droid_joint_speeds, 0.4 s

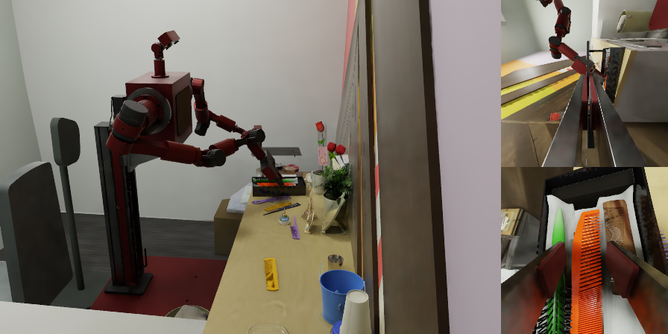R joints 152 -132 -126 -26 -3 63 52, 492 237 56, 54 25 -80, 13 -97 -21, 43. L joints -82 -43 97 -67 41 -95 28, 362 502 138, 14 -99 -1, -1 1 -100, 2. Camera 564 -1837 882, -10 93 -34, 99 10 0

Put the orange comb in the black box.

[0.02, 0.00, 0.03, -0.10, 0.00, 0.11, -0.02, 0.56, 0.00, 0.00, 0.00, 0.00, 0.00, 0.00, 0.00, 1.00]
